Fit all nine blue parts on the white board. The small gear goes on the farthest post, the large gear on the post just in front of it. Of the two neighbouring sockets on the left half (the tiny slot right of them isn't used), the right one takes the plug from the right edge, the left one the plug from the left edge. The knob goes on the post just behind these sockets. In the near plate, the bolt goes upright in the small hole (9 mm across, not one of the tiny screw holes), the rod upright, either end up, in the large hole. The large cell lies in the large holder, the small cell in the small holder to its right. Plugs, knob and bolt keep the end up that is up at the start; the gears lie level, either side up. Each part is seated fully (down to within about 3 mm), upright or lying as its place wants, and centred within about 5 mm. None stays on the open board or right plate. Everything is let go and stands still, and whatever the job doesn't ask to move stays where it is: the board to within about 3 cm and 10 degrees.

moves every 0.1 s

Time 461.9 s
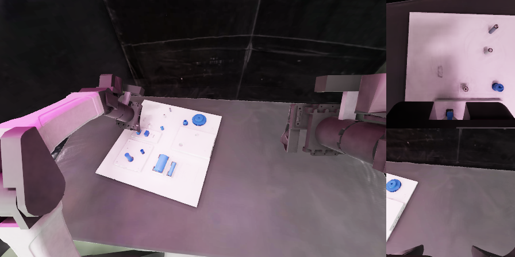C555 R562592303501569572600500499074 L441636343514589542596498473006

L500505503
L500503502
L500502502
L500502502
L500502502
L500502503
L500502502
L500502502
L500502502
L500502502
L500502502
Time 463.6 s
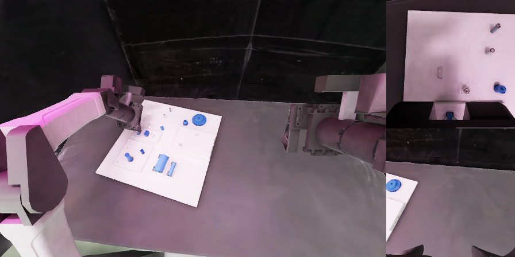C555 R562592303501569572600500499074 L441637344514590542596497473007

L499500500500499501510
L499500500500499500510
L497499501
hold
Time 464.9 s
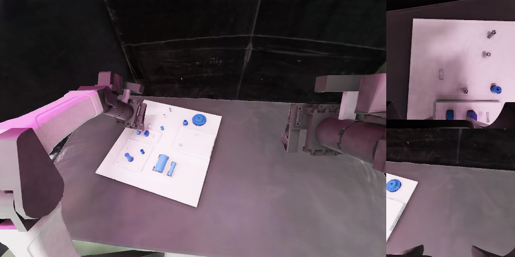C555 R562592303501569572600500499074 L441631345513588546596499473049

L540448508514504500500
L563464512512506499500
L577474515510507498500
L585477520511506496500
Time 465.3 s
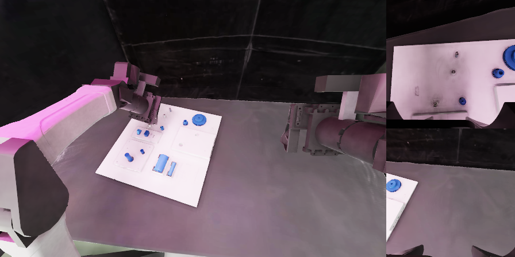C555 R562592303501569572600500499074 L456624346516584552594503467048

L587481524511505495500
L584488523510504495500
L580490521510502494500
L569495518508501494500
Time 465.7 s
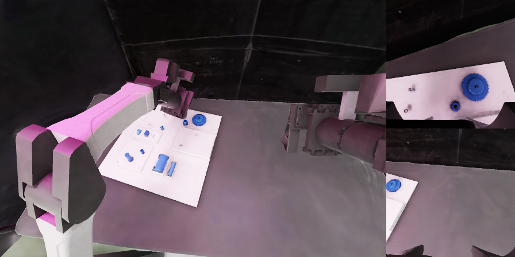C555 R562592303501569572600500499074 L488623353525578557591502458048

L560498517507499494500
L543504514505498496500
L531510511503498497500
L517513507500498499500
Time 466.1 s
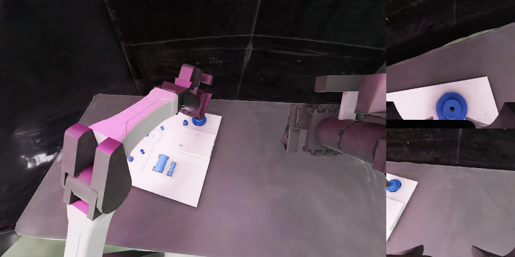C555 R562592303501569572600500499074 L502629356526576559590501457048

L510512505
L506504504501499499500
L505497503
L505492502
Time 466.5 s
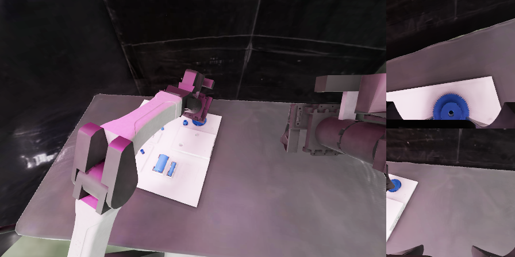C555 R562592303501569572600500499074 L502634357525578558591502459048

L505492502
L504493501
L504493501
L504493501
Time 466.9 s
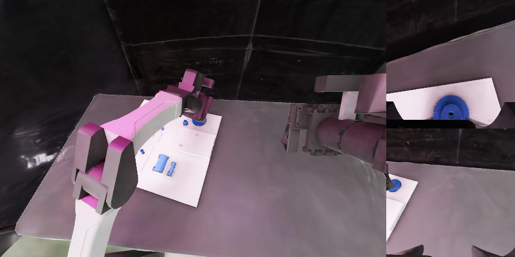C555 R562592303501569572600500499074 L502633357525577559591502459048

L503494500
L503494500
L502494500
L502495499
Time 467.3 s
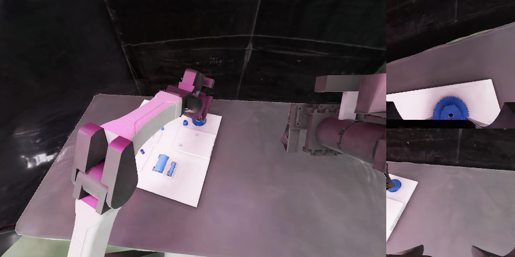C555 R562592303501569572600500499074 L503633358525577559591501459048

L502495499
L502495499
L502496499
L501496499
L501496500
L500496500
L500496500
L500496500
L500496500
L500496500
L500496500
L500497500
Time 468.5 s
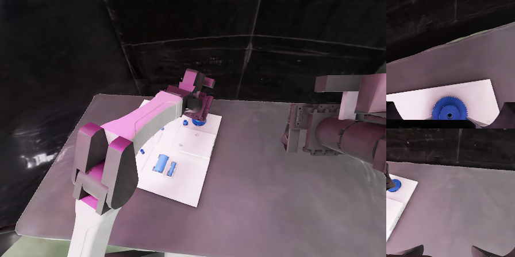C555 R562592303501569572600500499074 L503633358526576559591501459048

L500497500
hold
hold
hold
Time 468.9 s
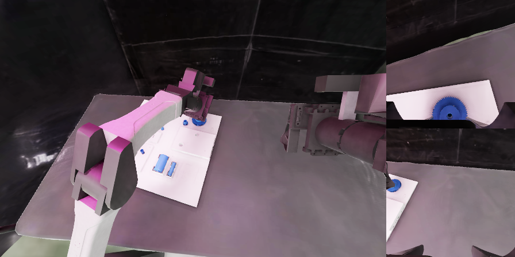C555 R562592303501569572600500499074 L503632358526576560591501459048

hold
L500503501
L501504502
L501507503499500500500
L502509504
L502511504498500501500
L502513504
L501516503497500501500
L500523500496500502500
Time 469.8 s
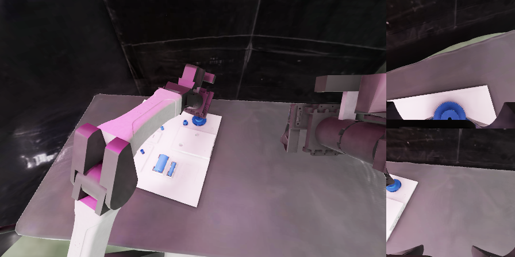C555 R562592303501569572600500499074 L504629359527574562591501459048

L499526498495500502500
L499526498495500502500
L499526498495500502500
L499526498495500503500
L499523499495500502500
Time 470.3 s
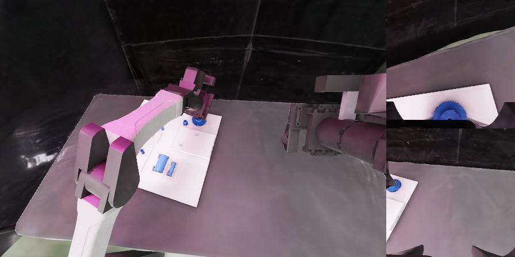C555 R562592303501569572600500499074 L504633359526576560591501459048

L499515499497500502500
L499503499
L499496500
L500496500
L500496500
L500496500
L500497500
L500497500
L500497500
L500497500
L500497500
L500497500
L500497500
L500497500
L500497500
L500497500
L500497500
L500497500
L500497500
L500498500
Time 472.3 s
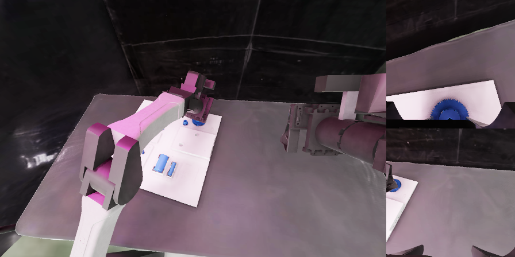C555 R562592303501569572600500499074 L504636359525578558591501459048

L500497500500500499460
L500498500500500499460
L500498500500500500466
L500499500500500500471
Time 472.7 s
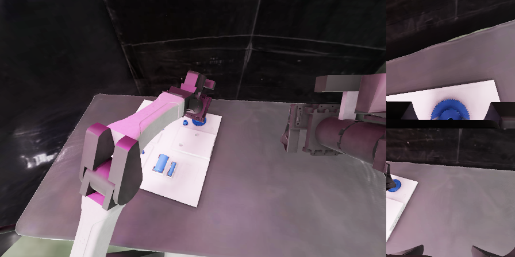C555 R562592303501569572600500499074 L503636359525578558591502459029

L500498501500500500471
L501498501501500499471
L501495501
L500492501
L500481501503500498490
L500471501505500497490
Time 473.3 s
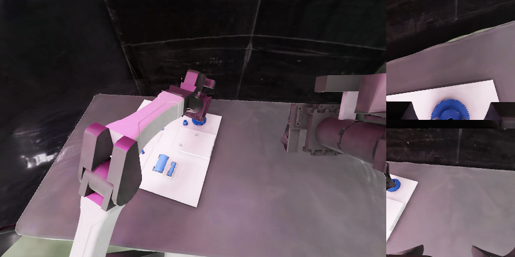C555 R562592303501569572600500499074 L503635358525578558591502459029

L498461501507500496490
L496459500508499496490
L484471501506497497490
L475485504505495497490
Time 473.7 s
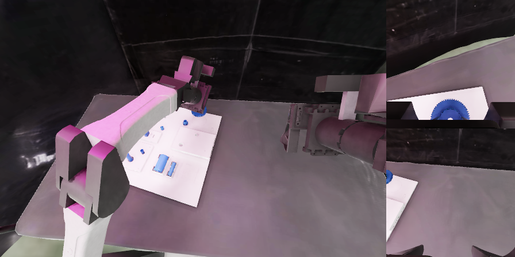C555 R562592303501569572600500499074 L503619358528571565591501459029

L459501507503492498490
L444509511503489499490
L433510514503487499490
L431505516505486498490
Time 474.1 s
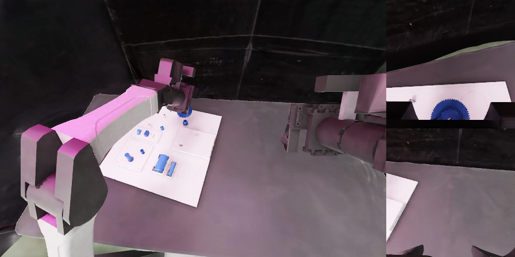C555 R562592303501569572600500499074 L488620358522571567595501468029

L438503516507488498490
L446503515507489498490
L461511513505492499490
L472519511502494499490
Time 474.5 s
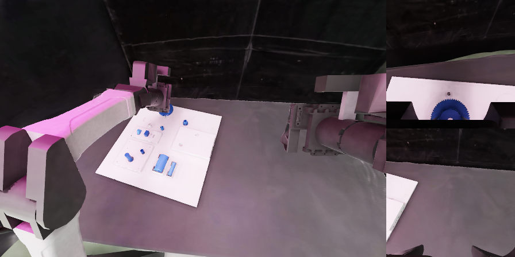C555 R562592303501569572600500499074 L468621362513568572598501482029

L485525507500497500490
L492530505498498501490
L496530504
L497531503497500501490
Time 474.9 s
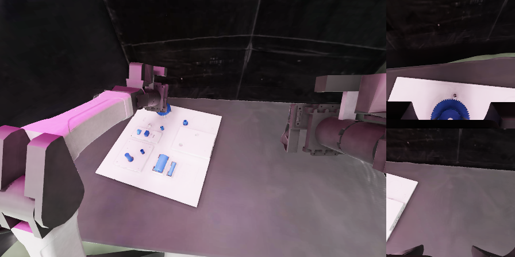C555 R562592303501569572600500499074 L466622363512567573599501483029

L497531502496500501490
L497532501496500501490
L496531501496499501490
L496529501496499501490
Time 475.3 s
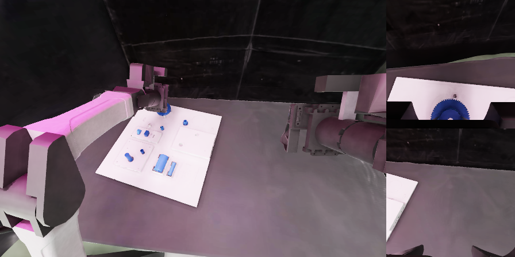C555 R562592303501569572600500499074 L466622363512567573599501483029

L496529501496499501490
L496529501496500501490
L496526499496500501490
L496518498
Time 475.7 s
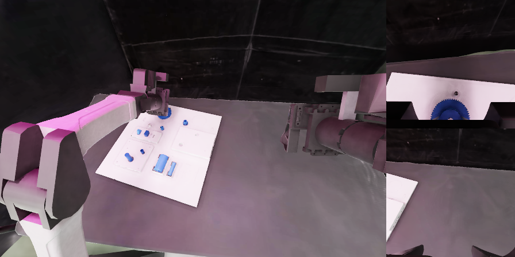C555 R562592303501569572600500499074 L465628363511569571599501483029

L498506500
L500496503
L501494503
L501495502
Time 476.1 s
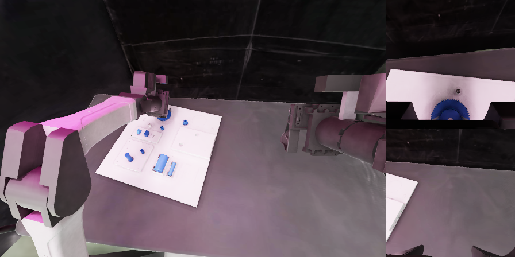C555 R562592303501569572600500499074 L465631363511570570599501484029

L501495501
L501496501
L501496501
L501496501
L501496501
L501496501
L501496501
L501496501
L501496501
L501497500
hold
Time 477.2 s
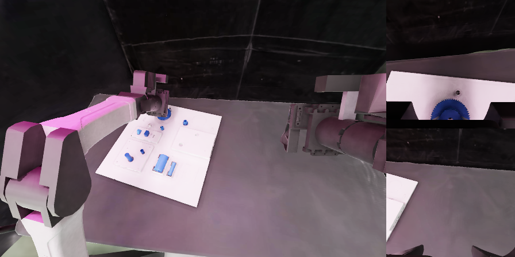C555 R562592303501569572600500499074 L465630363511570571599501483029

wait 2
L500501499
L500503499
L500504499
L500506499499500500490
L500507499
L500508499
L500508500
L500509500
L500509501
L500509501
L500509502
L501509503
L500509503
L500510502
L500512501
L500512500
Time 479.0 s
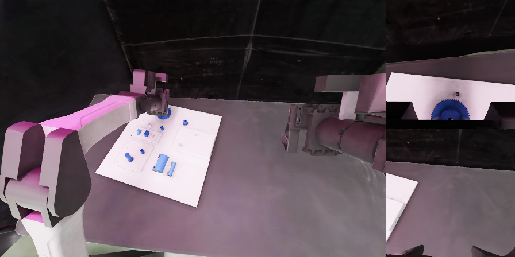C555 R562592303501569572600500499074 L465630364511569571599501483029

L500512501
L500511501
L500507501
L500502501
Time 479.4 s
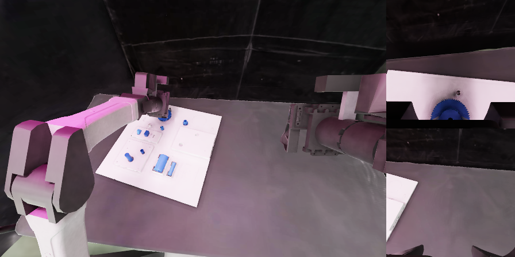C555 R562592303501569572600500499074 L465633364511570570599501483029

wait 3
L500502500499500500490
L500506500
L500508500498499500490
L500510500
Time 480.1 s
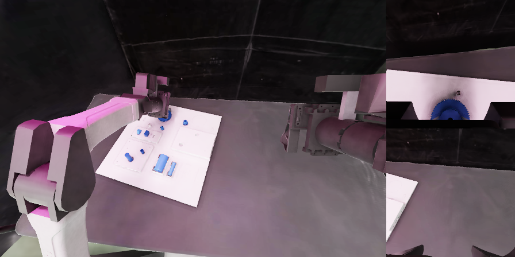C555 R562592303501569572600500499074 L465634364511571570599501483029

L500509500
L500506499
L500503499
L500503499
L500503499
L500503499
L500503499
L500503499
L500503499
L500503499
